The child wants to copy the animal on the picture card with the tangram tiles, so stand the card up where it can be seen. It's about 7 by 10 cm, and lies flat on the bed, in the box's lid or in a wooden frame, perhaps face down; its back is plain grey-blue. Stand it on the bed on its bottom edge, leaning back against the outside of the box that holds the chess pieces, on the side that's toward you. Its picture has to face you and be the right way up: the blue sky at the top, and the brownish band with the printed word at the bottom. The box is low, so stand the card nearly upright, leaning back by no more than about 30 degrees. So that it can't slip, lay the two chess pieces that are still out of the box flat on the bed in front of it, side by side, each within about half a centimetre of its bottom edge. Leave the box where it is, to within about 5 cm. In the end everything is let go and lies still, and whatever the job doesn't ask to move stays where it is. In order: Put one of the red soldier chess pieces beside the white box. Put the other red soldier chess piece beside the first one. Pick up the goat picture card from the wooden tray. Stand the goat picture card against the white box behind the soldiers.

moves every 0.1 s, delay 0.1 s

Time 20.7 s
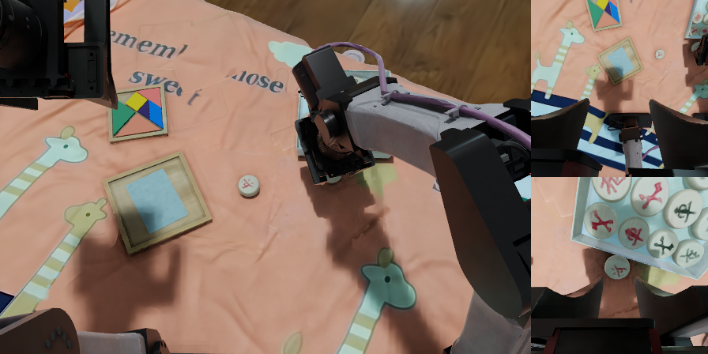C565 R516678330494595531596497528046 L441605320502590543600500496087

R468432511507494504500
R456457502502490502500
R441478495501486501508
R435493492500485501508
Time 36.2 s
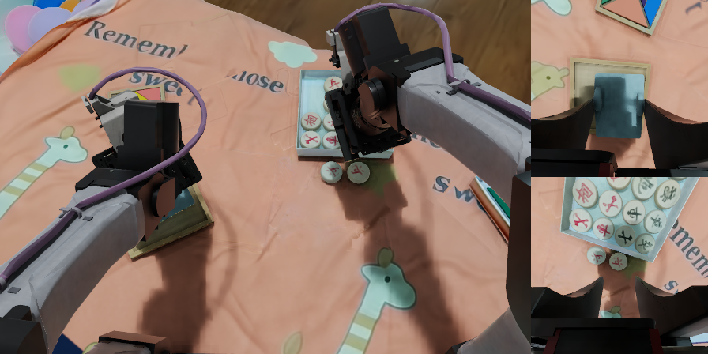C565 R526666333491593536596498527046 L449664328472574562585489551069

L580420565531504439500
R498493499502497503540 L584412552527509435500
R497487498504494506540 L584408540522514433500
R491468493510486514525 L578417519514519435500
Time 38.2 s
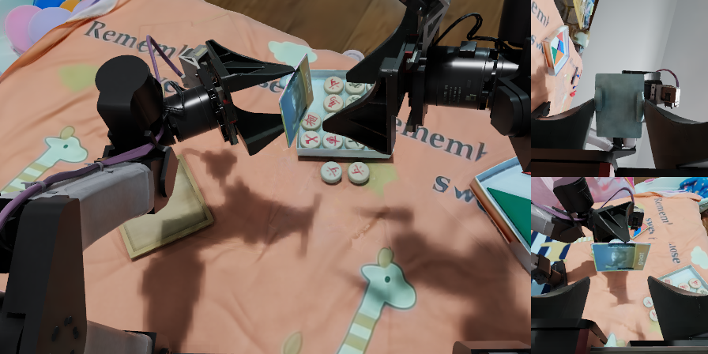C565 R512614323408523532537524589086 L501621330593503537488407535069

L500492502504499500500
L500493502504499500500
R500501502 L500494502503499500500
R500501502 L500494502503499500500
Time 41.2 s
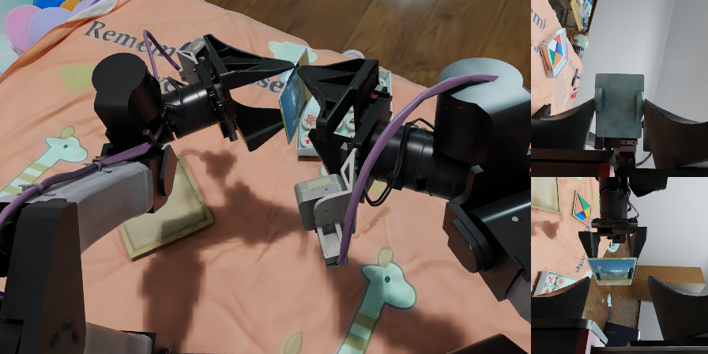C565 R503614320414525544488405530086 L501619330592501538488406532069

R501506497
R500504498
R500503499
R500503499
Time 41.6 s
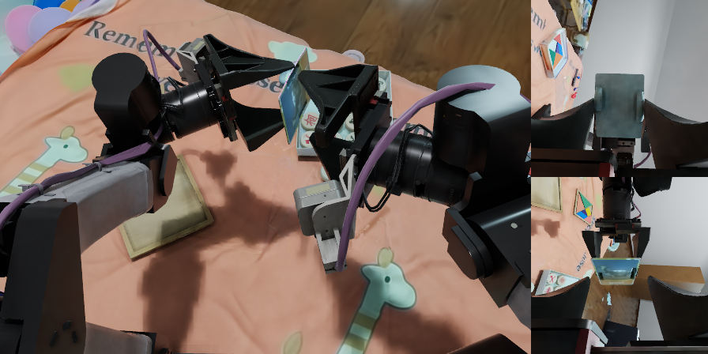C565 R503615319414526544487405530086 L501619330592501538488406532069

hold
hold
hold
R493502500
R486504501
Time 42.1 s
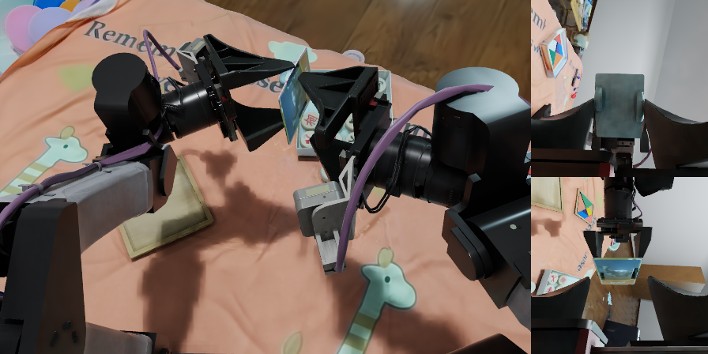C565 R503616319414526544487405530086 L501619330592501538488406532069

R482505504
R483509508497502501500
R490509508496503501500
R497508506496503501500
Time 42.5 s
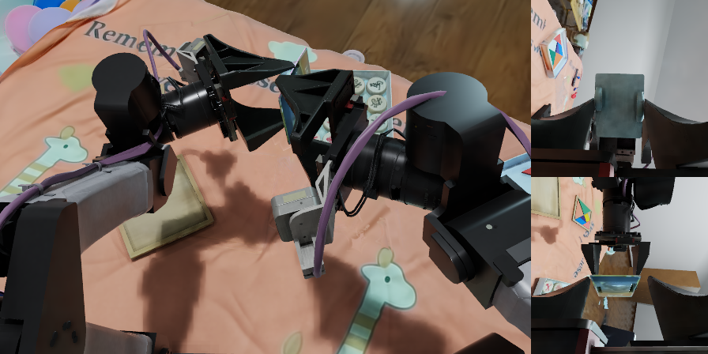C565 R497616319413525543486405528086 L501619330592501538488406532069

R500505504497503501500
R500503503497502501500
R500503503497501501500
R500502503
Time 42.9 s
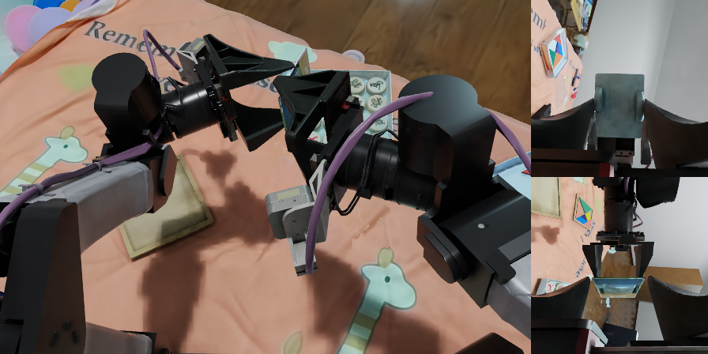C565 R497617320414525544487405529086 L501619330592501538488406532069

R499501502
hold
hold
R500498501
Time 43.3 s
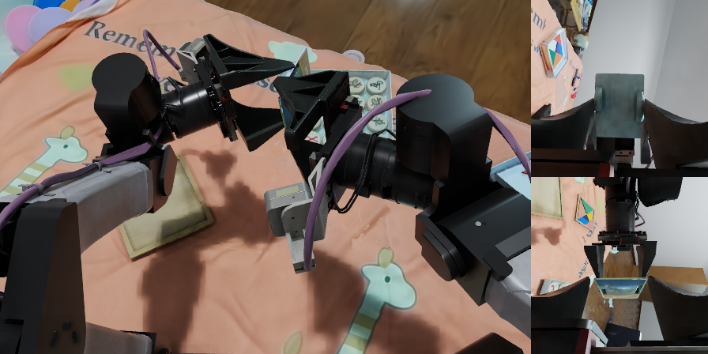C565 R497618320414526544487406531086 L501619330592501538488406532069

R500498501
R500498501
R500498501
R500498501
R500498501
R500498501
R500498500501500500476
R500498500501500500476
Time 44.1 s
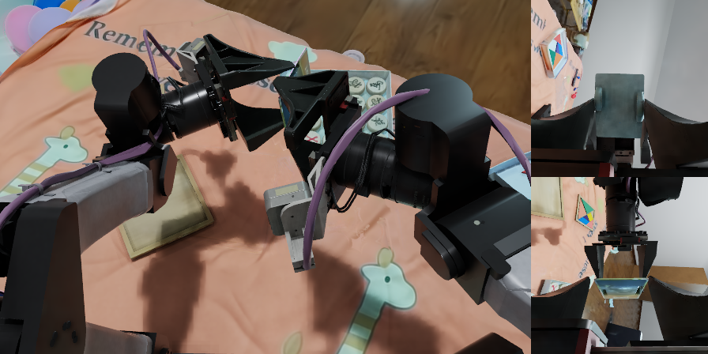C565 R496618320414526544487406531077 L501619330592501538488406532069

R500498500501500500485
R501500500500500499493
R501500499500500499493
R500500499500500499493
hold
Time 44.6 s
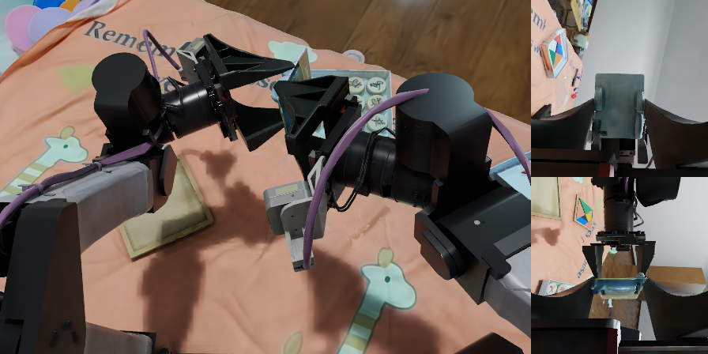C565 R496617320414525544488406530069 L501619330592501538488406532069

hold
L500500500500500500519
L500501500500500500519
L500501500500500500513
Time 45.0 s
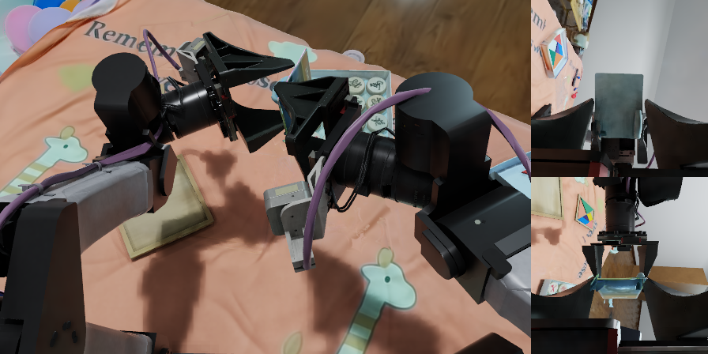C565 R496618320414526544487406531069 L501619330593501538488406532080

R500497500
R500497500
R500497500
R508484500501503503490 L491497506502500500500
R516472499500506505490 L481493512504500500500
R521482512487518509490 L466496522503496502500
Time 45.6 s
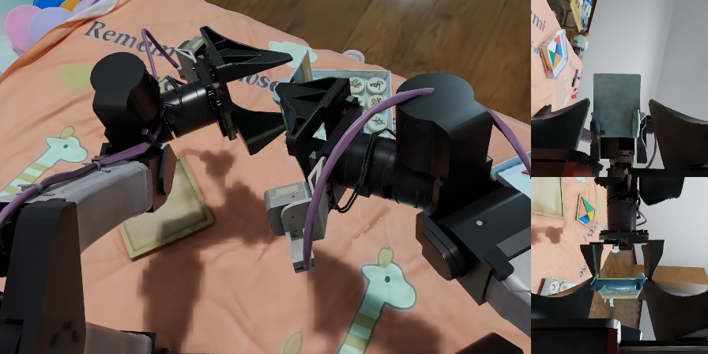C565 R497617320415527545487406532069 L500618331592500539488405529086

R524500527473530513504 L458505526500495504500
R528520536461542519500 L456500530503489509500
R532529538455551525490 L457490532510485513500
R536538532458558531490 L458491538514482515500
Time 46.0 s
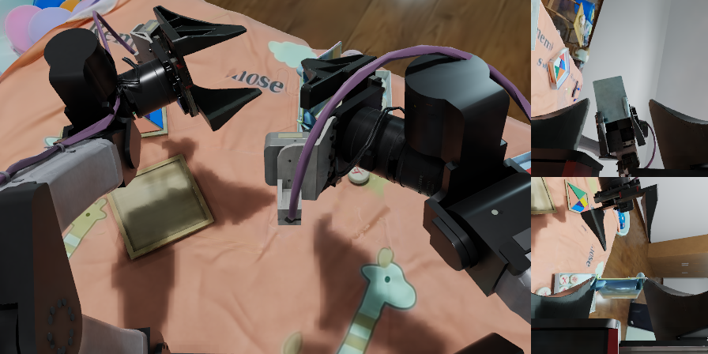C565 R504616326426530561509415553069 L486617342587505549488406531086

R536545525462561535504 L457495545514479517500
R536552520468563539500 L466506536509482514500
R536560516473565541490 L474516526505485511500
R535566511480564543490 L484519515501491506500
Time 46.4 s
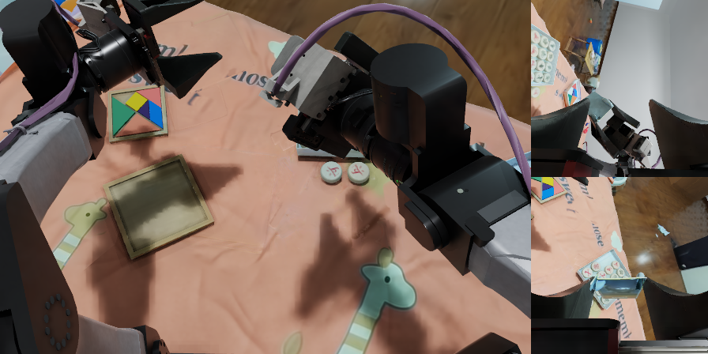C565 R513628335462538585571453553069 L474614353574510566498401516086

R535567509487564543504 L490516509498495503500
R532567508492554537500 L494513506497497502500
R528565509496544530490 L495512504497498501500
R521553506498529519490 L496510503
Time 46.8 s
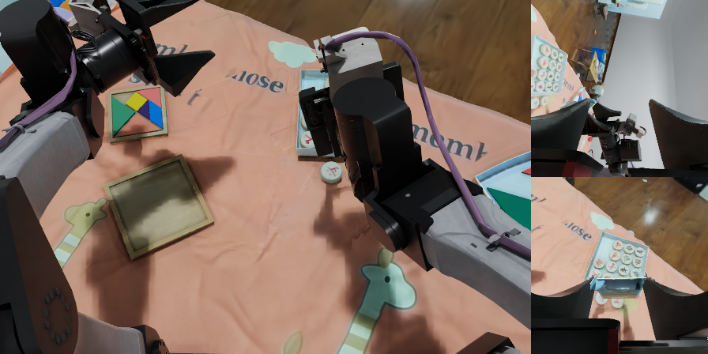C565 R519644340494537593598485513069 L473616355572511569500401516086

R516542503498518511504 L496510503
R512527499498510505500 L497508502
R510519497498506502490 L498506501
R509515496498504501490 L499503500
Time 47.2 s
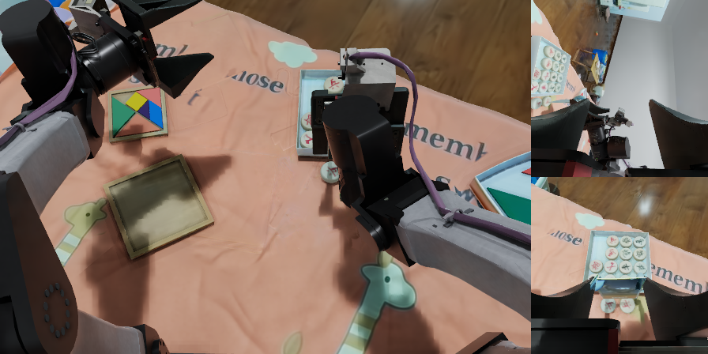C565 R521653342505537593600497496069 L472618355571513569501402517086

R509514496497504500504
R509515495497504500500
R509514495497503500490
R507512496497503500490
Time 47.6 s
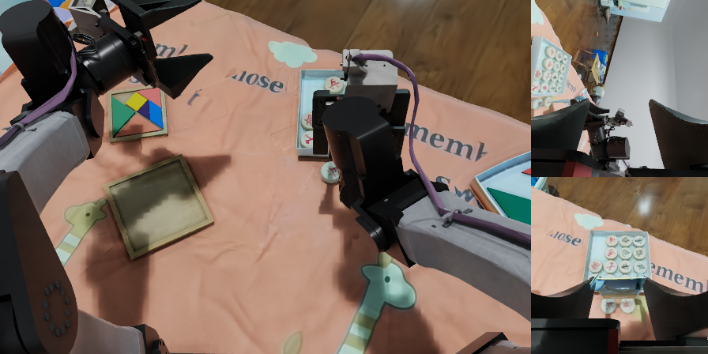C565 R522654341506537593600498495069 L472618356571513569501402518086

R504506498499502500504
R502503499
R502502499500500500490
R500500500
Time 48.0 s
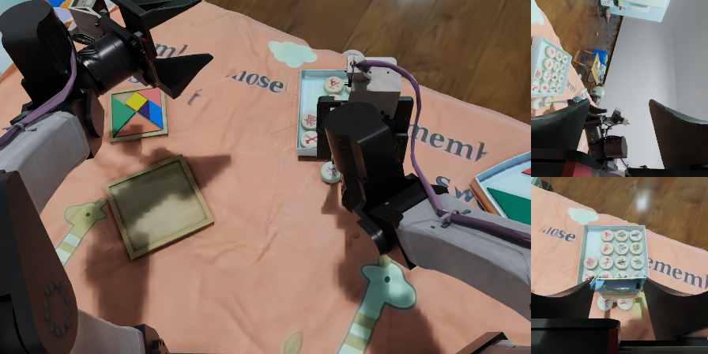C565 R524656340508539592600498492069 L472618356571513569501402518086

R500499501500500500504
hold
R499499501500499500490
hold
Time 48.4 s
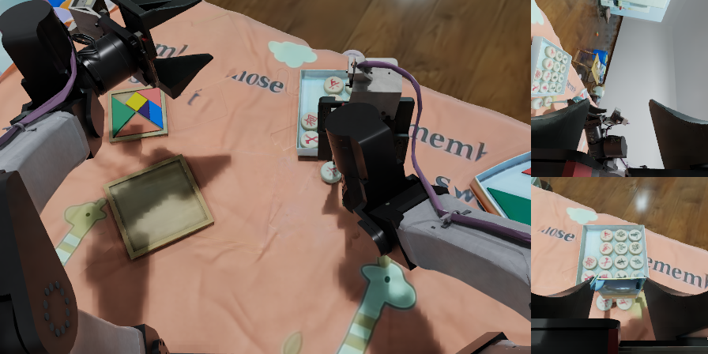C565 R524656340508539592600498492069 L472618356571513569501402518086

R499499501500499500504
R498499501
R498499501
R498499500500499500490
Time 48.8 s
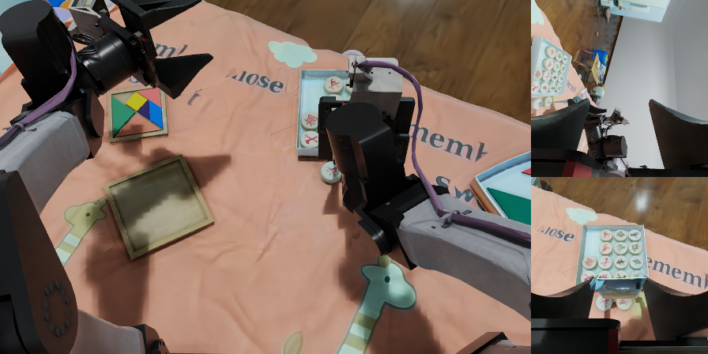C565 R524656340508539592600498492069 L472618356571513569501402518086

R498500502
R497502503501499500504
R496503504
R497504505
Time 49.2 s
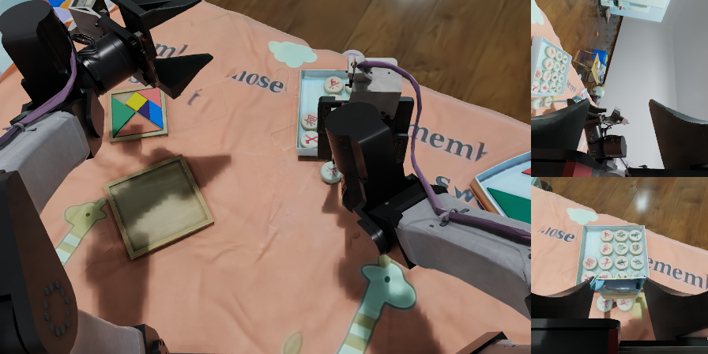C565 R524657341508539592600498492069 L472618356571513569501402518086

R497505504501500500490
R497504505
R497504504501500500504
R497504504
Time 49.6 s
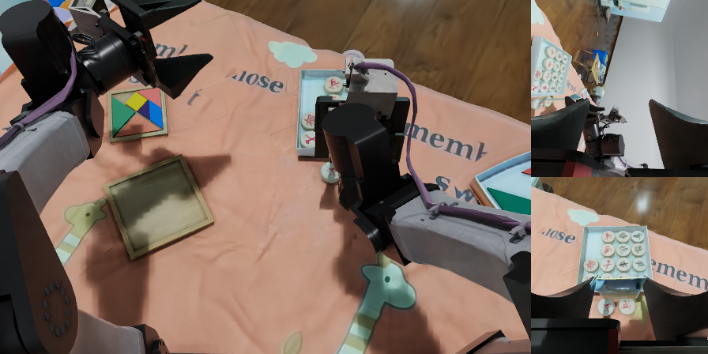C565 R523659343508538592600499492069 L472618356571513569501402518086

R497503504501500500490
R497503505
R497502504501500500504
R498501503
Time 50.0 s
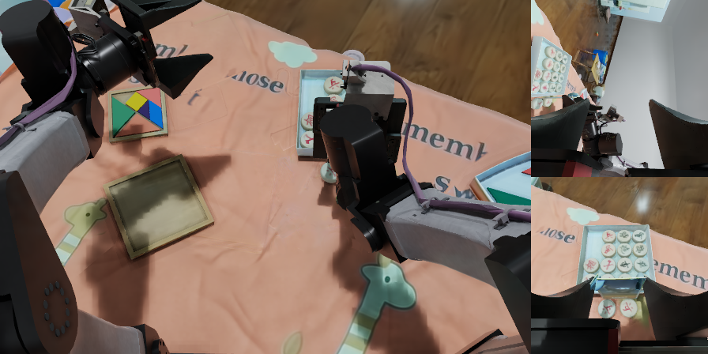C565 R522661343508538592600499492069 L472618356571513569501402518086

R498500503501500500490
R498500503
R498501503501500500504
R498501502
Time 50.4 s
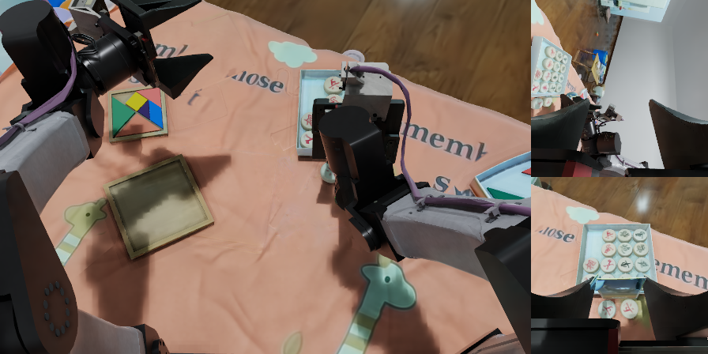C565 R522662344508538592600499492069 L472618356571513569501402518086

R498501502
R498502501
R499502500500500500490
R499502500
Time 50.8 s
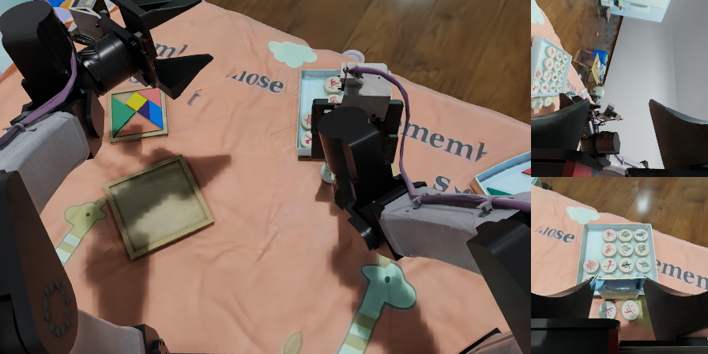C565 R522662344508538592600499492069 L472618356571513569501402518086

R499501500499500500504
hold
hold
R498500500500500500490
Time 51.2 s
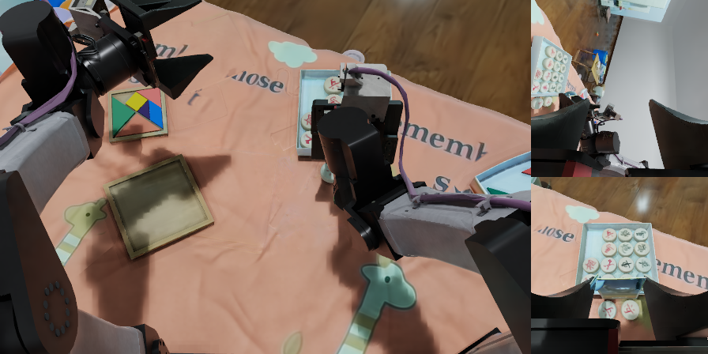C565 R522663344508538592600499492069 L472618356571513569501402518086

hold
R499502500500500500504
R499503499
R499503499500500500518
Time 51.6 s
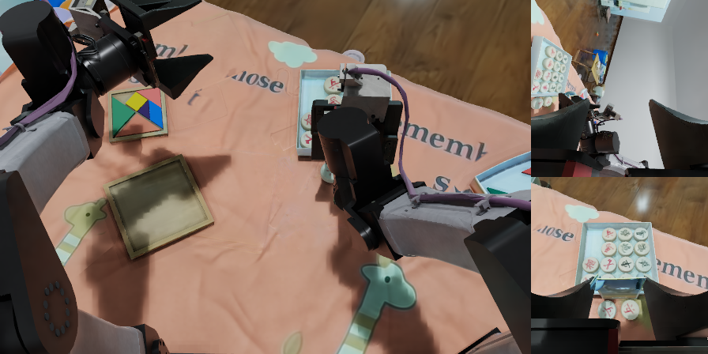C565 R522663344508538592600498492069 L472618356571513569501402518086

R499501499501500500518
R499500500501500501514
hold
hold
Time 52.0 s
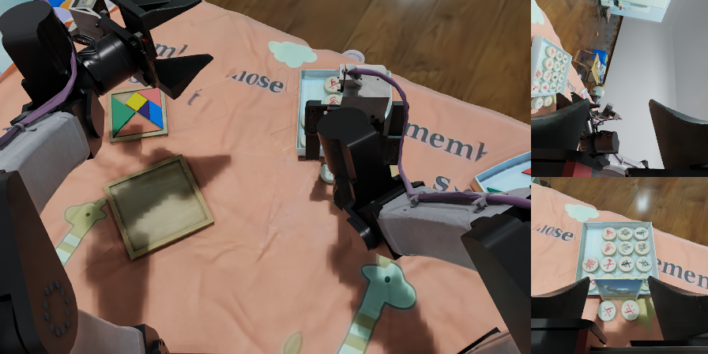C565 R522664344508538592600498492086 L472618356571513569501402518086

hold
R499490492
R499480485501500501500
R499468473
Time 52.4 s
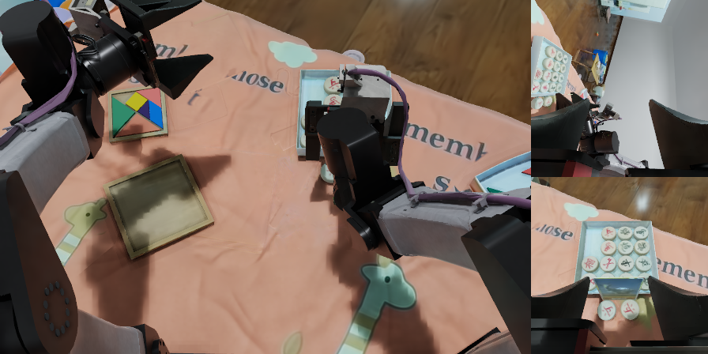C565 R522663342508540591600497492086 L472618355571513569501402518086

R497458464504501502500
R498468467503502501500
R500479476503503501500
R503492487501503500500
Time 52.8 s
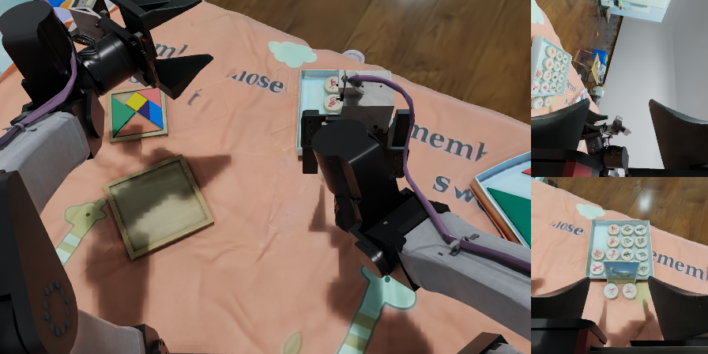C565 R520653334506539592600499494086 L472618355571513569501402518086

R505497492
R505498495
R504497495
R503497495
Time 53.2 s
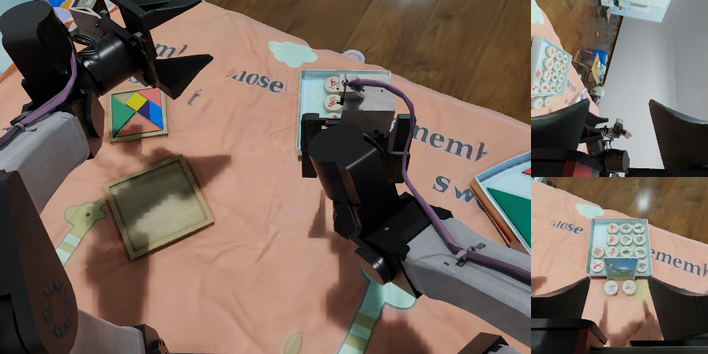C565 R520653332507539592600499493086 L472618355571513569501402518086

R503498496
R502498497
R502500498
hold
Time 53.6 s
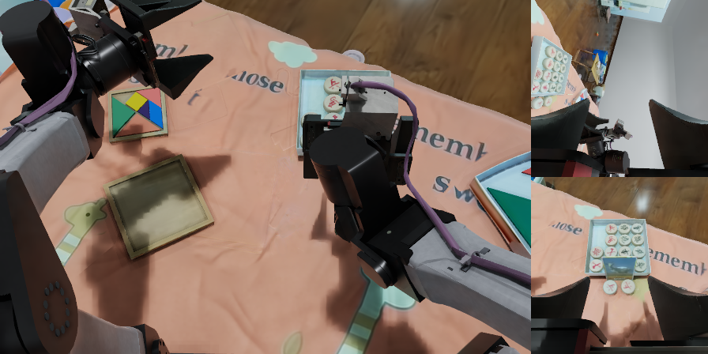C565 R521652331508538592600499492086 L472618355571513569501402518086

hold
hold
hold
hold
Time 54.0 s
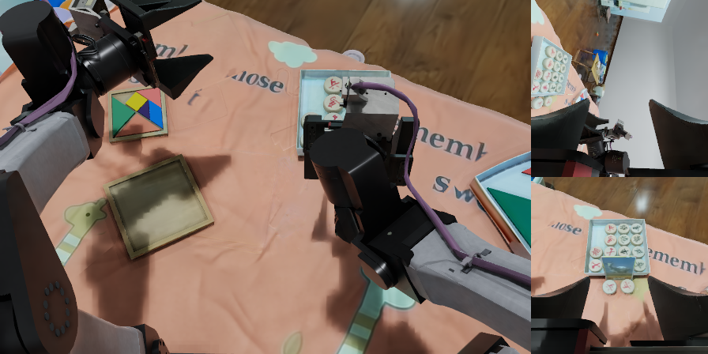C565 R521652331508538592600498492086 L472618355571513569501402518086

hold
hold
hold
hold
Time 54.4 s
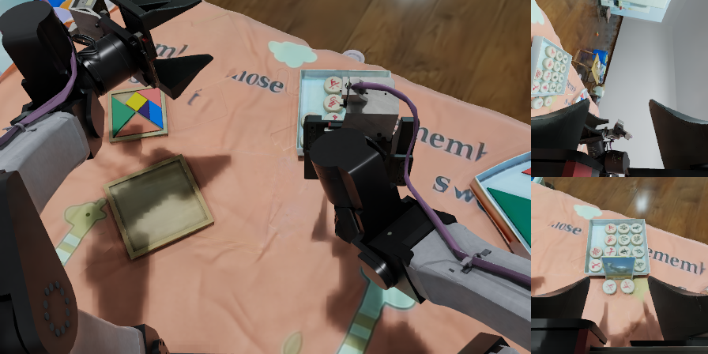C565 R521652331508538592600498492086 L472618355571513569501402518086

hold
hold
hold
hold
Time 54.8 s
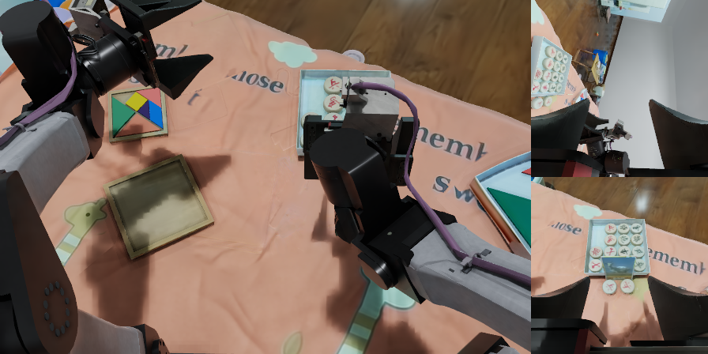C565 R521652331508538592600498492086 L472618355571513569501402518086

done
